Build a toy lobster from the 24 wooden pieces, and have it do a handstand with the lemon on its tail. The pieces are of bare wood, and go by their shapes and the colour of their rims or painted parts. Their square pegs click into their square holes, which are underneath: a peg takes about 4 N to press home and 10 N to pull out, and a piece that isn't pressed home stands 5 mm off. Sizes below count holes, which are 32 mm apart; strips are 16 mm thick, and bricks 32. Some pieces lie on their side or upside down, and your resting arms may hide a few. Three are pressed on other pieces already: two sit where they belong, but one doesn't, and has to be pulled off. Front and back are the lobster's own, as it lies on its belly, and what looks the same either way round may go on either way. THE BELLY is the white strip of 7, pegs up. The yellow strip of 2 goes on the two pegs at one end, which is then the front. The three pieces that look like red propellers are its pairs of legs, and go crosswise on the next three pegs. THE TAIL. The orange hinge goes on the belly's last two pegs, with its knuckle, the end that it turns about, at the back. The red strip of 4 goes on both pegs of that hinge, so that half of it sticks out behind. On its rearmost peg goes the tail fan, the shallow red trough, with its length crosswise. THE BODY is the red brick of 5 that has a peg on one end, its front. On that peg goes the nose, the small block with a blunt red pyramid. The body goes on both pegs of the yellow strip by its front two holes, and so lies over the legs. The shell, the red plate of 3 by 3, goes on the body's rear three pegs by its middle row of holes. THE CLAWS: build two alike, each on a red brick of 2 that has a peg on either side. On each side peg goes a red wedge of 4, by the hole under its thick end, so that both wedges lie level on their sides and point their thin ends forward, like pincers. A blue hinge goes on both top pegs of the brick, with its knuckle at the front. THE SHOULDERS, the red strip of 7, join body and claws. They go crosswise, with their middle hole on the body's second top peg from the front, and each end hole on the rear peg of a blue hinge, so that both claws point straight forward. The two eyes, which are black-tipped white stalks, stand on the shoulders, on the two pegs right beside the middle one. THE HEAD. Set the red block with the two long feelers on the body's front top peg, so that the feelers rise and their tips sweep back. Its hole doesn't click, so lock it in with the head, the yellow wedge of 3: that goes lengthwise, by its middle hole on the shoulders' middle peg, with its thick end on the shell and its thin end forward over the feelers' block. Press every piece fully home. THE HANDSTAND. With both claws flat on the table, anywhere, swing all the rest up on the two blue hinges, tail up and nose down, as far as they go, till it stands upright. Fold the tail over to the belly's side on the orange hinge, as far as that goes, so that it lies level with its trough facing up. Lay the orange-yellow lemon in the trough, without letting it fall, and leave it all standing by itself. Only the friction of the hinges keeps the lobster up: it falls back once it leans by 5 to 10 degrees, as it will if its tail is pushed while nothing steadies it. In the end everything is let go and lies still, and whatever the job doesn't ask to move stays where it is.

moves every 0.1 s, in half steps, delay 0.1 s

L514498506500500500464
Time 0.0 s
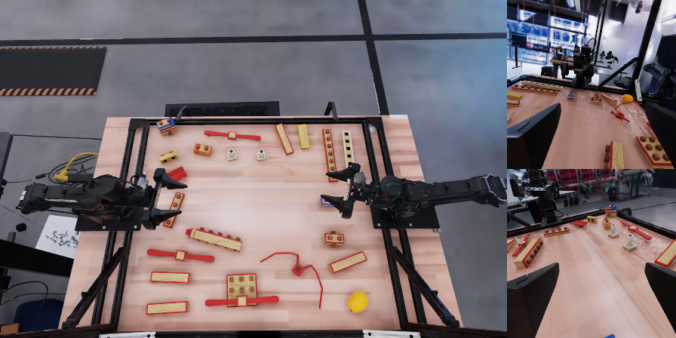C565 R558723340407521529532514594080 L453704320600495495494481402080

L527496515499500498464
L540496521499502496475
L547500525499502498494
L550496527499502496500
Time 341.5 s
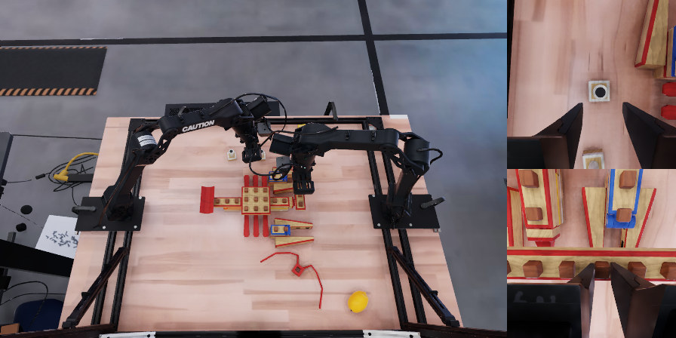C565 R540731350500600499497501600013 L507736380534594503508501400037

R480492481
R488494489
R488494489
R483494484
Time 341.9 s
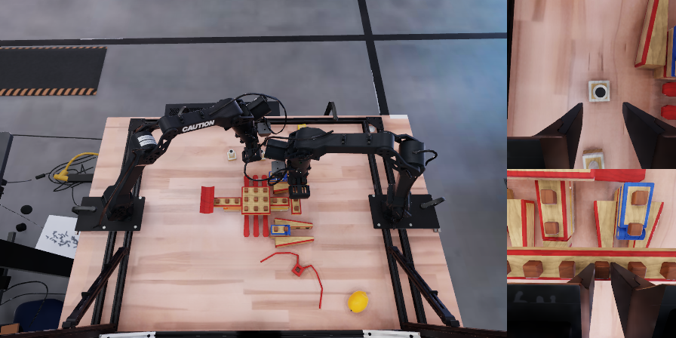C565 R536730346500600499497501600013 L507736380534594503508501400037

R478490482
R477490480
R477490480
R480492481
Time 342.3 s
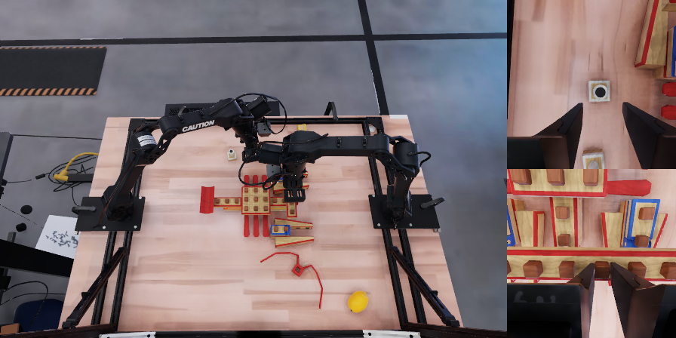C565 R532729343500600499497501600013 L507736380534594503508501400037

R480492481
R480492481
R486494488
R488496489
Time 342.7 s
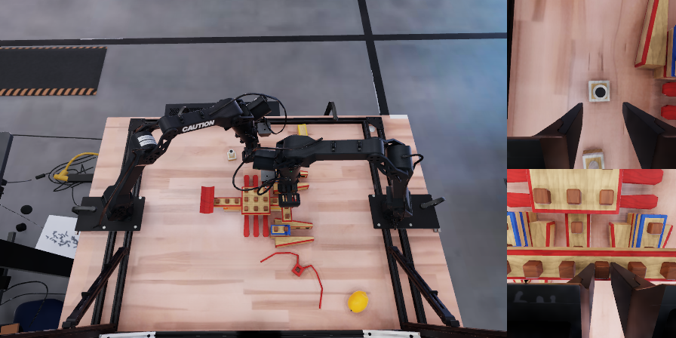C565 R528727339500600499497501600013 L507736380534594503508501400037

R486496488
R483494486498500501490
R485496486
R486496488
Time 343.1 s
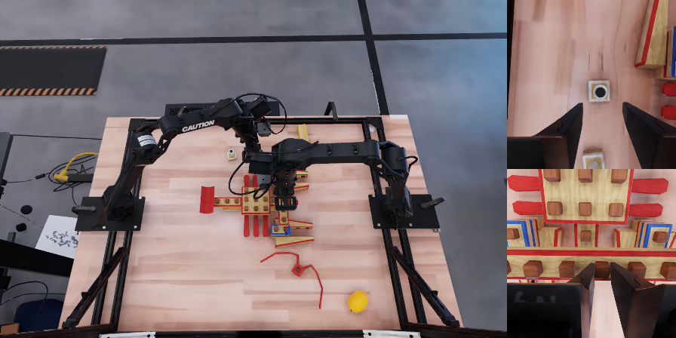C565 R525727336500600499497501600013 L507736380534594503508501400037

R486496490
R489496491
R491496492
R492498494
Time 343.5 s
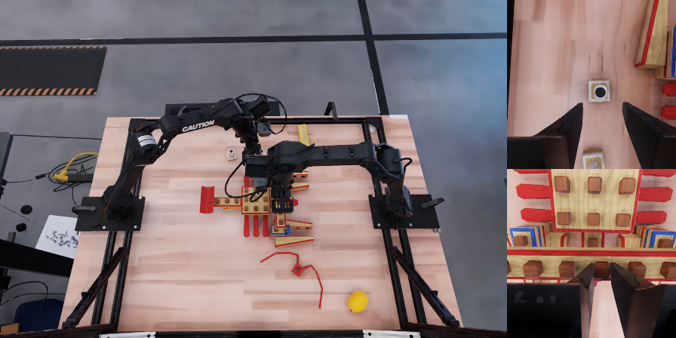C565 R523727334501600499497501600013 L507736380534594503508501400037

R494498494
R494502495
R495504497
R495508497
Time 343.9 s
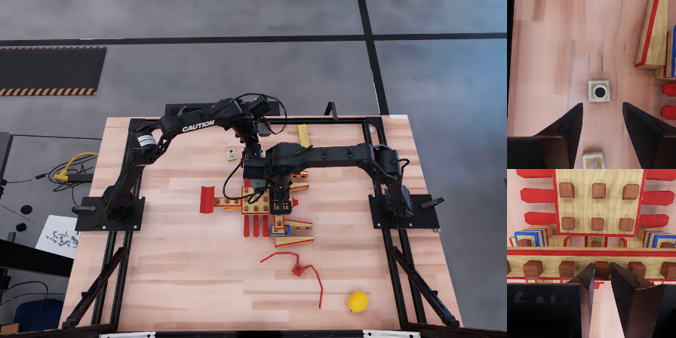C565 R522727333501600499497501600013 L507736380534594503508501400037

R495506497
R497508497
R497508497
R495506497
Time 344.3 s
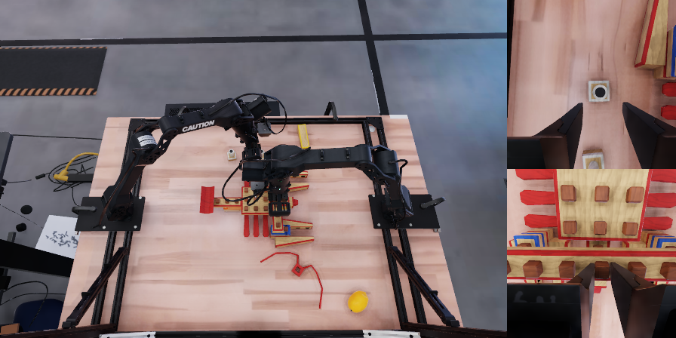C565 R521728332501600499497501600013 L507736380534594503508501400037

R496506499
R497508497
R498508499
R500504500
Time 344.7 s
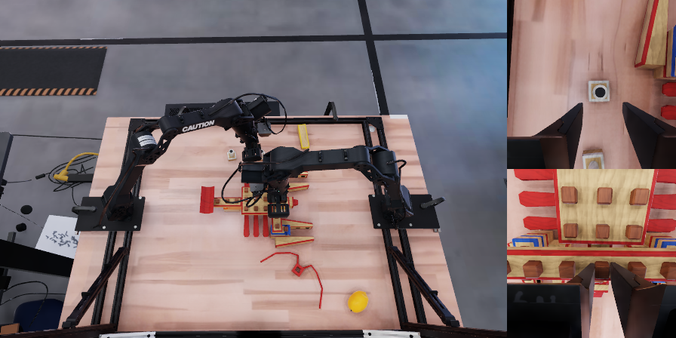C565 R521730332501600499497501600013 L507736380534594503508501400037

hold
hold
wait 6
R500504500500502500490
R501508504
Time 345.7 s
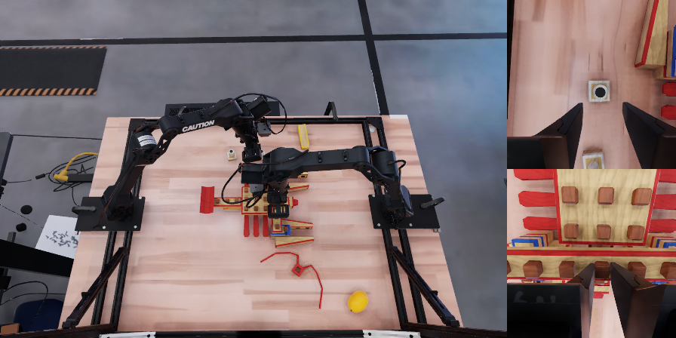C565 R521731332501600499497501600013 L507736380534594503508501400037

R501510502
R500510500
R500508500
R500508500
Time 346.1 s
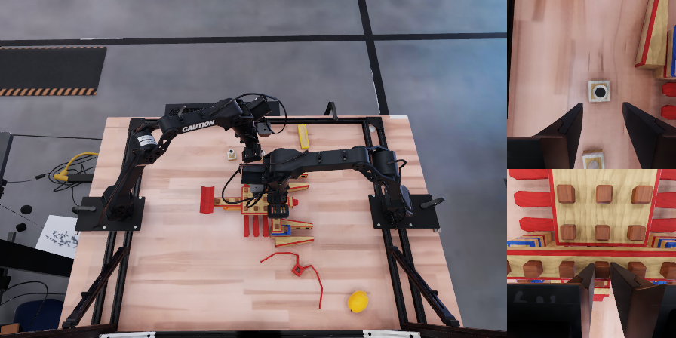C565 R521732332500600499498501600014 L507736380534594503508501400037

R498506501
R500508500
R500512500
R500512500
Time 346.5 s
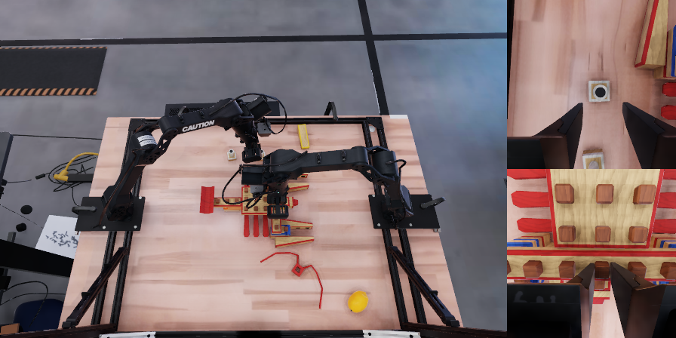C565 R521734332500600499498501600014 L507736380534594503508501400037

R500508500
R500508500499502498490
R502510501
R500512500
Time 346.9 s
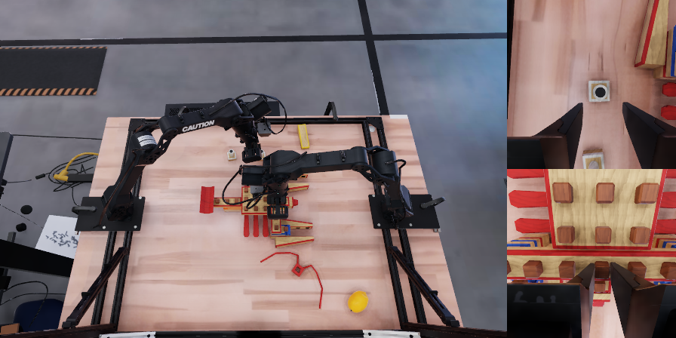C565 R521734332500600499499501600013 L507736380534594503508501400037

R502512499
R504514501499500496490
R504516501
R504518499500500494490
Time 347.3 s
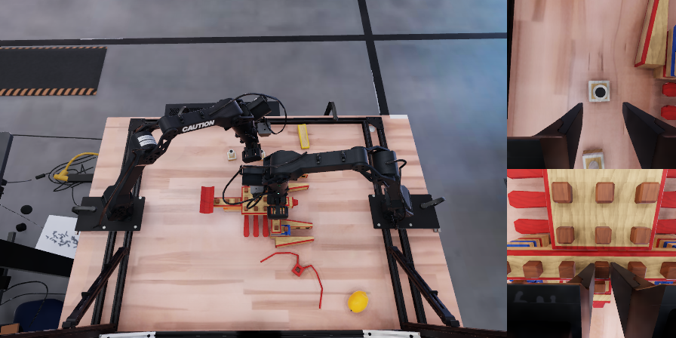C565 R521735332500600499499501600013 L507736380534594503508501400037

R506518498
R504516499
R506518500
R506520500
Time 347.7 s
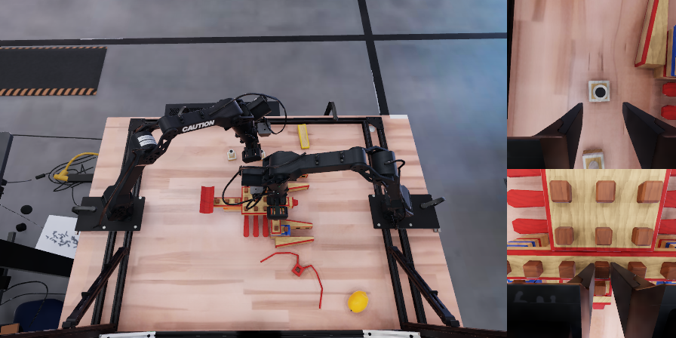C565 R521736332500600499499501600013 L507736380534594503508501400037

R508520500500500494490
R500500500500500500490
R500500500
R504508499
R504508499
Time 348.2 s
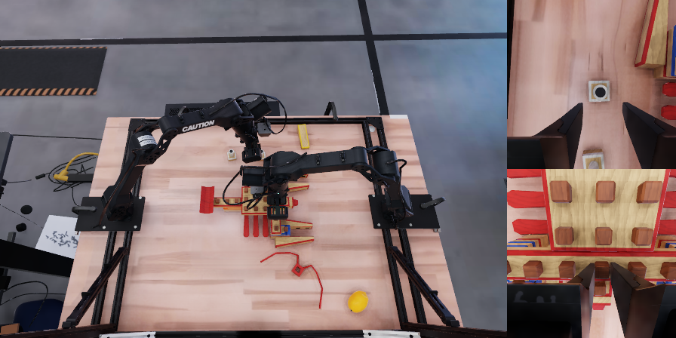C565 R521736332499600499499501600013 L507736380534594503508501400037

R504508501
R504508501
R502502499501500498519
R502496499501500498519
R500498500499500498516
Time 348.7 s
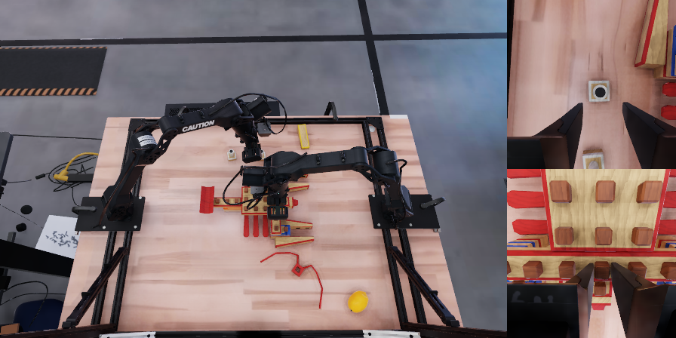C565 R521736332500600499499501600022 L507736380534594503508501400037

hold
hold
hold
hold
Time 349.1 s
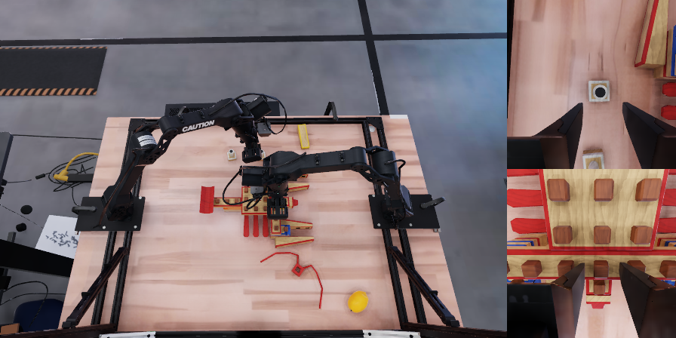C565 R521736332501600499500501600031 L507736380534594503508501400037

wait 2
R498470501
R498438501501500502500
R494426500500500506500
R492434500500500506500
R480430502501500510517
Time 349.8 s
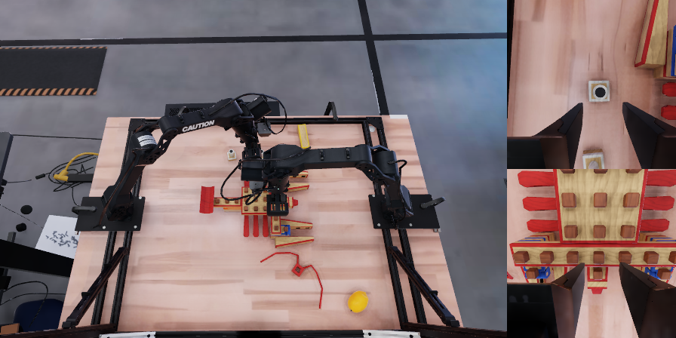C565 R519725332498600499500501600031 L507736380534594503508501400037

R473422502502500514517
R482452501501500510511
R494486500
hold
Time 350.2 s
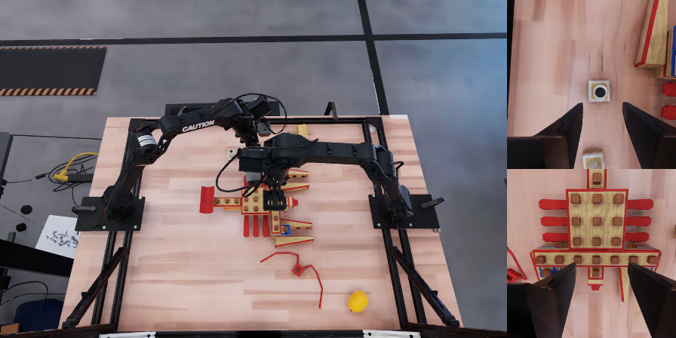C565 R515714332491600500499500600048 L507736380534594503508501400037

hold
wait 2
R501506483499492498500
R506522438501472498500
R516542382503448495500
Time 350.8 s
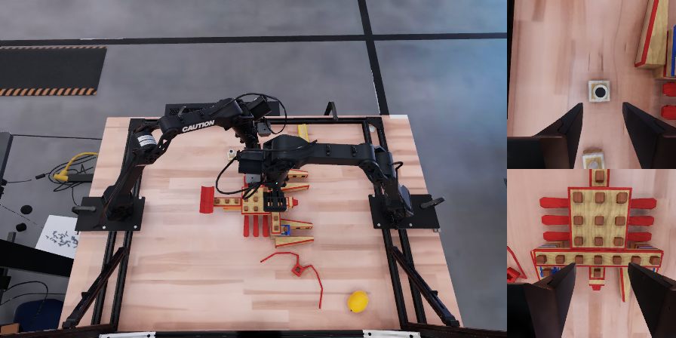C565 R516715330492600499496500600048 L507736380534594503508501400037

R535560339505428494500
R558570321504418493500
R584574328504416493500
R593568353505422494500
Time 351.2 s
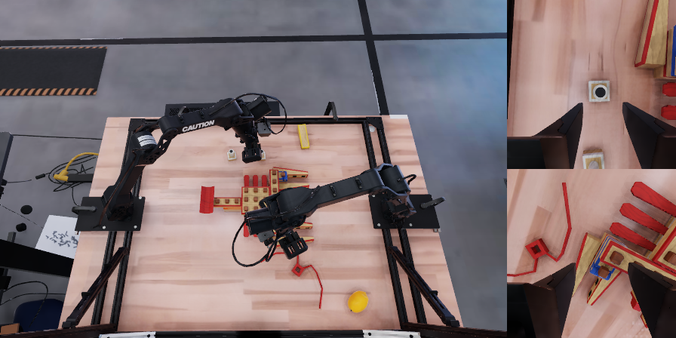C565 R524727298498600498448500585048 L507736380534594503508501400037

R585554388503436497500
R558534436501460498500
R525512478500484500500
R503502497
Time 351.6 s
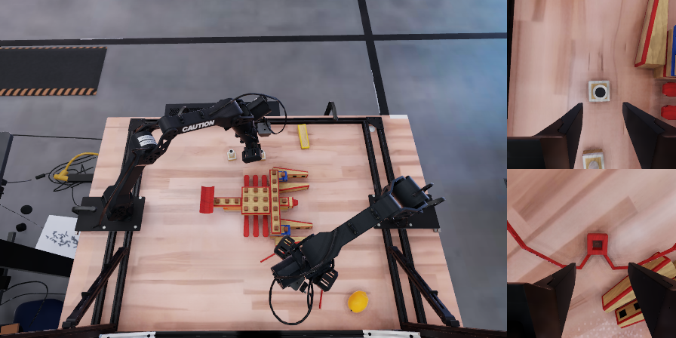C565 R539736279501600499420501560048 L507736380534594503508501400037

hold
hold
hold
L502510501500498500500
L507520502
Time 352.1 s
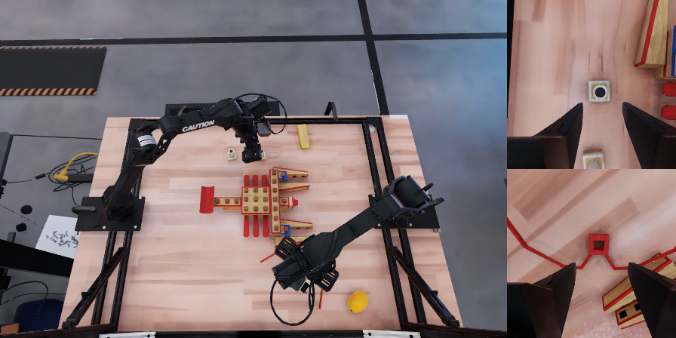C565 R539736279501600499419501559048 L507737380534594503508501400037

L509526501
L508526500
L508526500
L508524500
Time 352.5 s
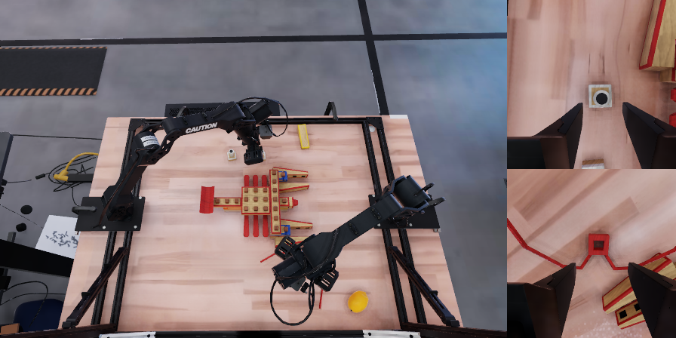C565 R539736279500600499419501559048 L508741381534594504509501400037

L505516503
L504512501
L504512501
L504512501
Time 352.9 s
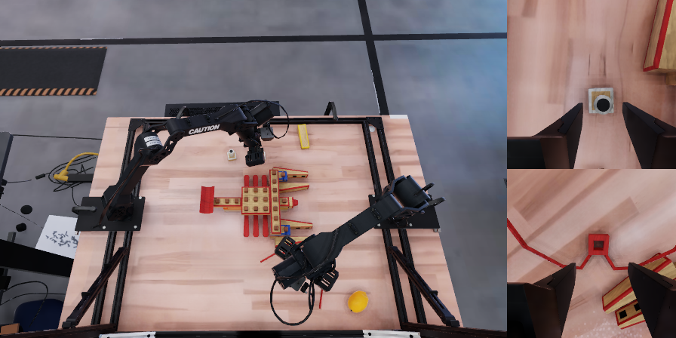C565 R539736279500600499419501559048 L509744381534594504509501400037

L502512501
L504510501
L504510499
L504510499
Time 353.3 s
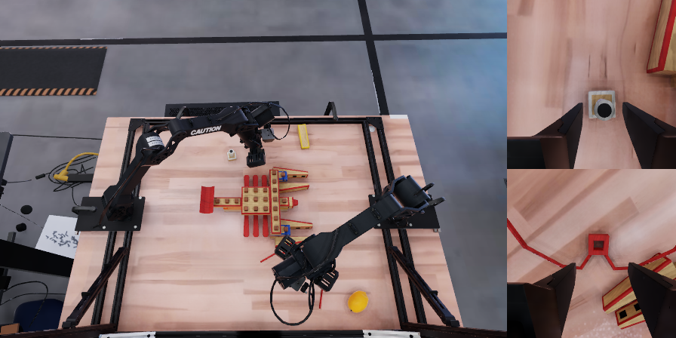C565 R539736279500600499420501559048 L510746381534594504509501400037

L502506499
hold
hold
L500502500500498500463
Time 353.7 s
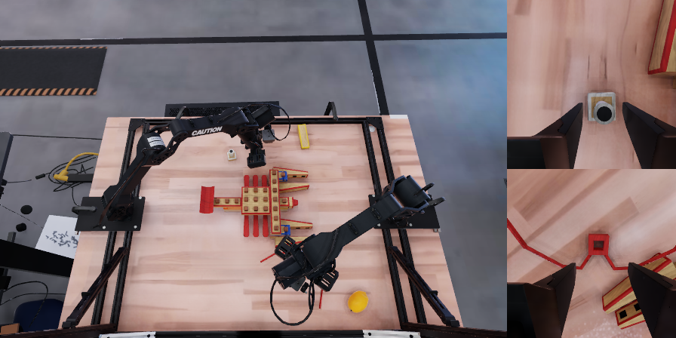C565 R539736279500600499420501559048 L510747381534594504509501400037

L500502500500500500463
L500500500500500500476
L500498500500500500483
L500500500500500500483
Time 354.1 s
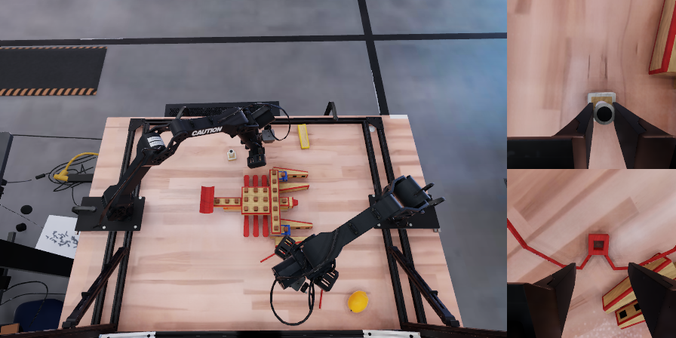C565 R539736279500600499420501559048 L510748381534594504509501400018

L500500500500500500483
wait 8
L501474498
L501450498
L504428484
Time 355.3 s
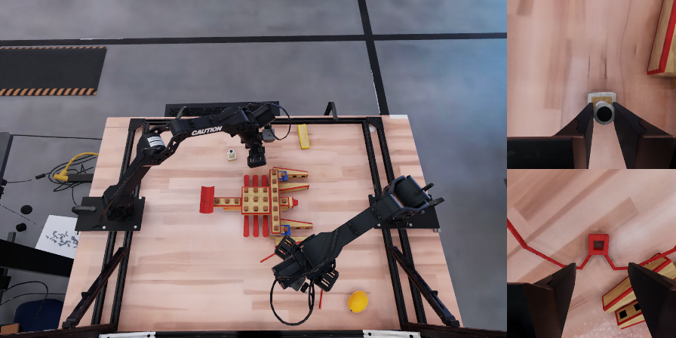C565 R539736279500600499420501559048 L510745381533594504509501400018

L506416471
L509418455500502500490
L511422448
L510434443500504500490
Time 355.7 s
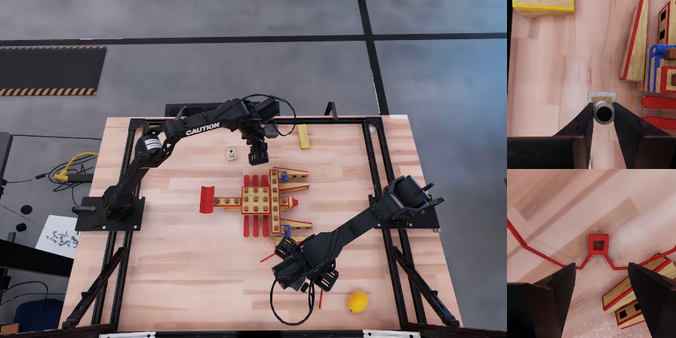C565 R539736279500600499420501559048 L512729374534594503508501400018

L510440438499504502490
L503464443497504505490
L498486444497502509490
L499502448497502509490
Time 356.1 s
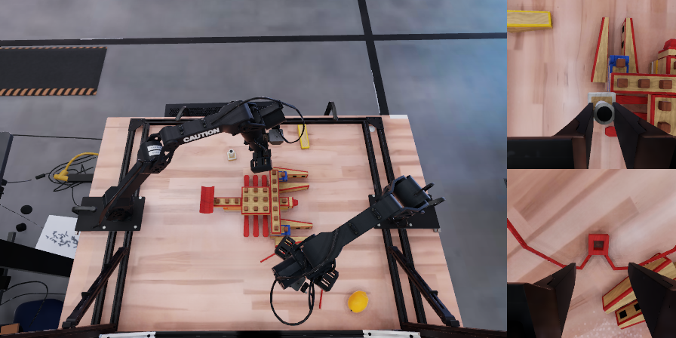C565 R539736279500600499420501559048 L514720362531595501505500400018

L503502449498502507490
L508500458
L512496465502502499490
L513492475501502498490
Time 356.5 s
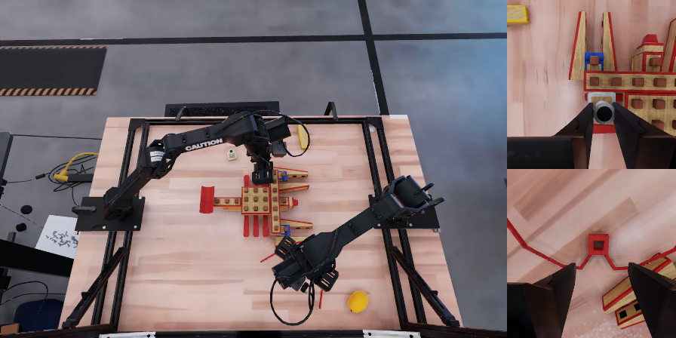C565 R539736279500600499420501559048 L515720353528596500504499400018

L514492477501502496490
L513490479501502496490
L513488479501502496490
L513490479501500496490
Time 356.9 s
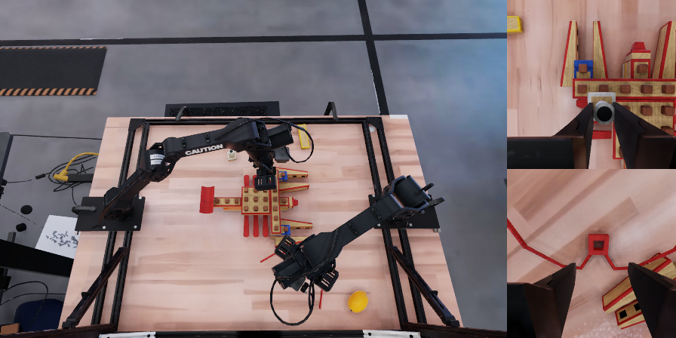C565 R539736279500600499420501559048 L517719348530595500502500400018

L514492479501500496490
L513498479501502496490
L510502478
L507508481
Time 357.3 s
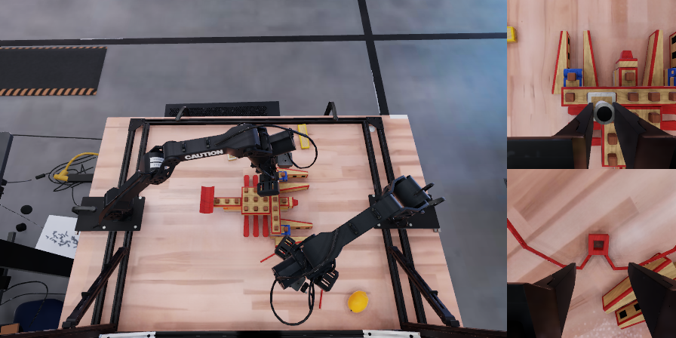C565 R539736279500600499420501559048 L520718344533594500501500400018

L505508484
L505508488
L503504495
L501506498
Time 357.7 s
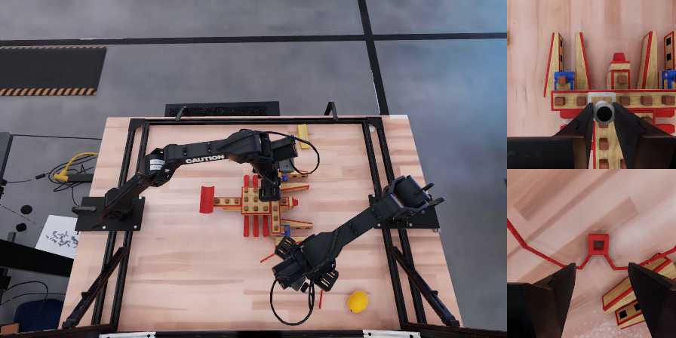C565 R539736279500600499420501559048 L521720340534594500501500400018

L499506498
L501508496
L500506494
L500506494
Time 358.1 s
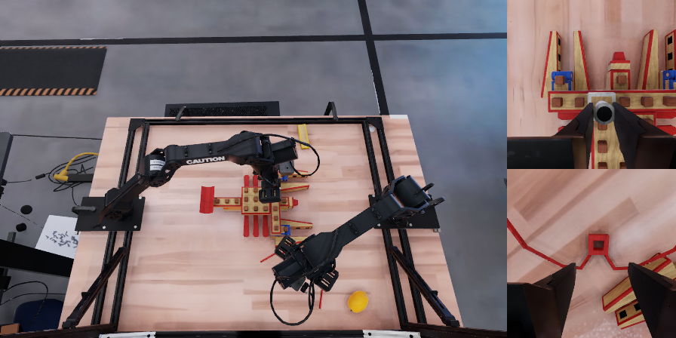C565 R539736279500600499420501559048 L521722340533594500501500400018

hold
hold
hold
hold
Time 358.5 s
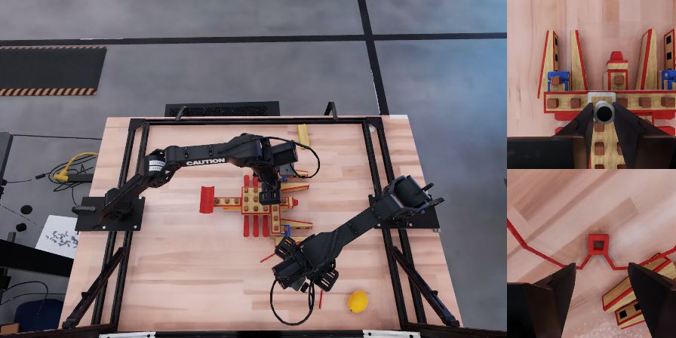C565 R539736279500600499420501559048 L521722339533594500501500400018

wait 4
L502504499501502498490
L501508502
L501508502
L501506502
L501506502
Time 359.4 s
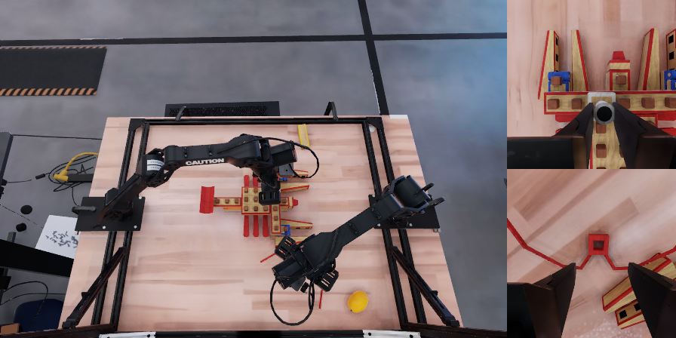C565 R539736279500600499420501559048 L521723339534594501501500400018

L500506500
L500506500
L500506500
L500508500
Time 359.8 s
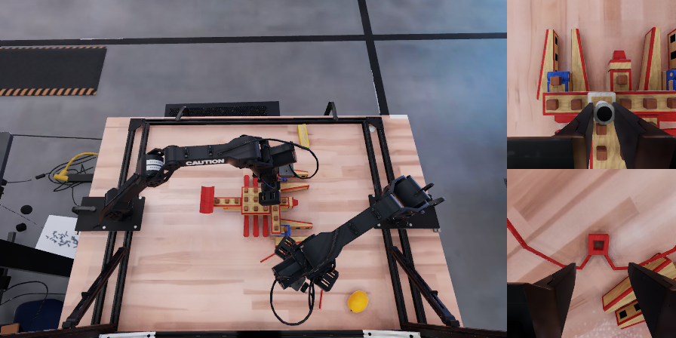C565 R539736279500600499420501559048 L521725339534594501501500400018

L500510500
L501510502
L500508500
L500508500501502502490
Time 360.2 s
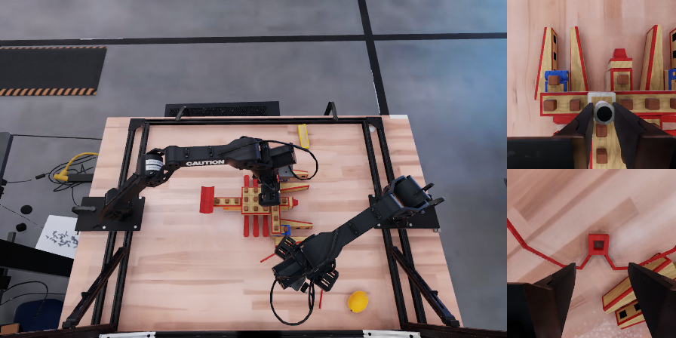C565 R539736279500600499420501559048 L521726339534594501501500400018

L498510501
L500512500499500502490
L498516501
L498514501499500504490
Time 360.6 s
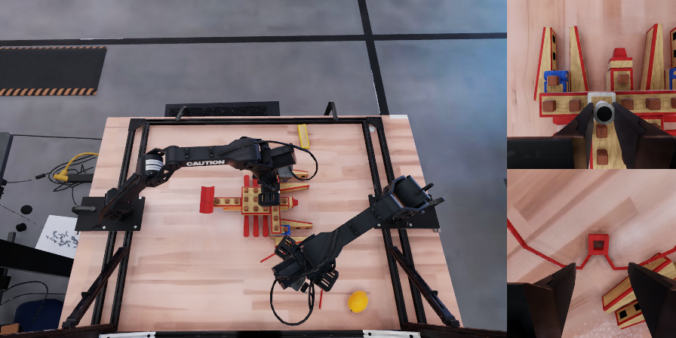C565 R539736279500600499420501559048 L521727339534594500500500400018

L498516501
L498512501
L498512501
L498510501
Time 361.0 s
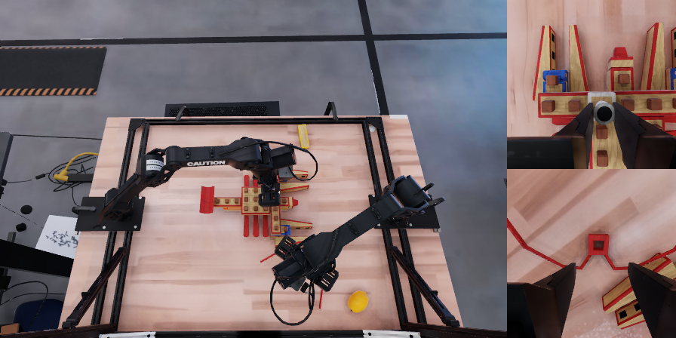C565 R539736279500600499420501559048 L521728339534594500500500400018

L498512501
L498510501
L498510501
L498510501
L498510501
L498510501
L500504500500500500520
L500496500499502498520
L500498500499502498517
L502496499
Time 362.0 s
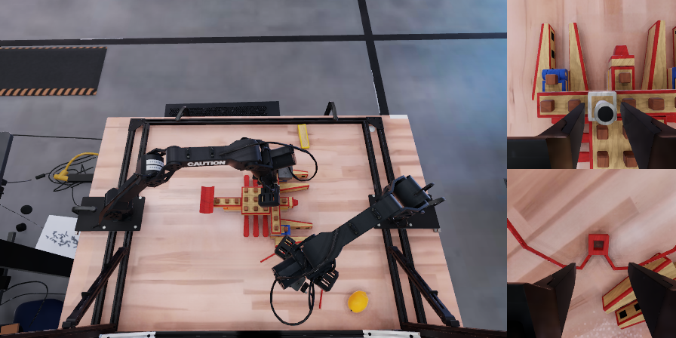C565 R539736279500600499420501559048 L521728339534594500500500400035

hold
hold
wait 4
L489478503
L477454507
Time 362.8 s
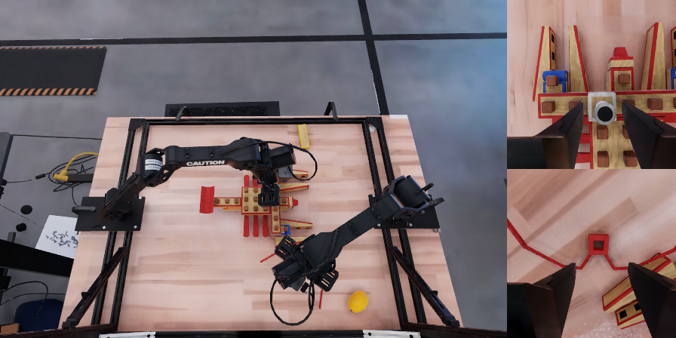C565 R539736279500600499420501559048 L521727339534594500500500400036

L464460519500498500500
L457478530501496502500
L455502539501494502500
L458510540500494500500
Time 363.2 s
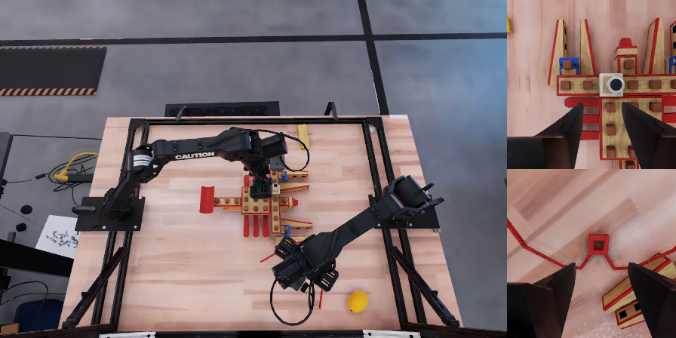C565 R539736279500600499420501559048 L514721344534594501502500400036

L460516539
L460516541500496500500
L460514539500494500500
L460514541501494502500
